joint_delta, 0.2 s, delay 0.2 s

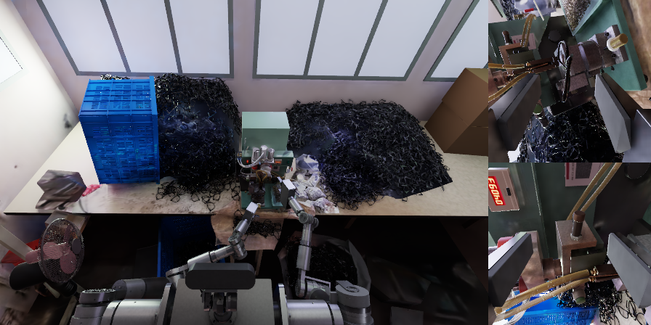R joints 125 -92 -76 -77 37 46 49, 730 -273 297, 93 31 -21, -22 -1 -98, 51. L joints -109 -115 159 -76 41 64 44, 580 -123 248, 83 -35 -44, -33 31 -89, 36. Camera -123 -44 1362, 69 -1 -72, 0 -100 2

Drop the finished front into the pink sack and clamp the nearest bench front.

done
